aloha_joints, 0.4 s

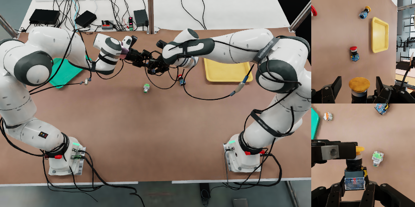R joints 25 14 24 -121 44 154 9, 410 6 219, -1 57 -82, 1 -82 -57, 39. L joints -23 20 -19 -116 -82 147 32, 475 7 219, 1 -82 -58, -4 -58 82, 69. Camera -245 -17 1117, 44 0 -90, -1 -100 -1
[-0.393, 0.353, -0.332, -2.026, -1.429, 2.557, 0.559, 0.77, 0.433, 0.245, 0.417, -2.112, 0.774, 2.680, 0.160, 0.44]

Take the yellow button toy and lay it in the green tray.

[-0.393, 0.355, -0.341, -2.023, -1.435, 2.570, 0.570, 0.29, 0.433, 0.245, 0.417, -2.112, 0.774, 2.680, 0.160, 0.00]
